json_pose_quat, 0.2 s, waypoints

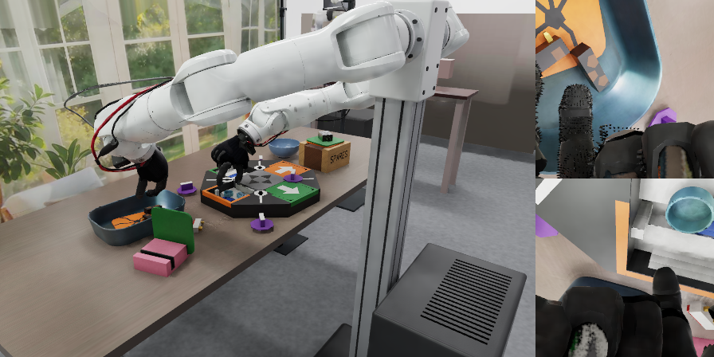R 469 102 68, -20 12 -97, -51 -86 0, 36, tips -14 -132 196, 0 -164 192, 0 -131 118, 8 -123 102, 20 -127 101. L 528 364 104, 25 34 -91, 32 -91 -25, 24, tips -28 144 189, -13 165 183, -19 132 96, -3 134 89, 8 132 78. Camera -325 938 550, 56 -73 -38, -79 -61 0
{"right": {"position": [0.469, 0.102, 0.068], "rotation": [0.033, -0.957, 0.264, 0.116], "gripper": 0.036, "thumb": [-0.014, -0.132, 0.196], "index": [0.000, -0.164, 0.192], "middle": [0.000, -0.131, 0.118], "ring": [0.008, -0.123, 0.102], "little": [0.020, -0.127, 0.101]}, "left": {"position": [0.528, 0.364, 0.104], "rotation": [0.153, -0.967, -0.140, -0.149], "gripper": 0.024, "thumb": [-0.028, 0.144, 0.189], "index": [-0.013, 0.165, 0.183], "middle": [-0.019, 0.132, 0.096], "ring": [-0.003, 0.134, 0.089], "little": [0.008, 0.132, 0.078]}}

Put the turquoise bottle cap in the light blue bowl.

{"right": {"position": [0.471, 0.094, 0.069], "rotation": [0.034, -0.957, 0.263, 0.116], "gripper": 0.039, "thumb": [-0.013, -0.132, 0.196]}, "left": {"gripper": 0.027, "thumb": [-0.027, 0.145, 0.189]}}
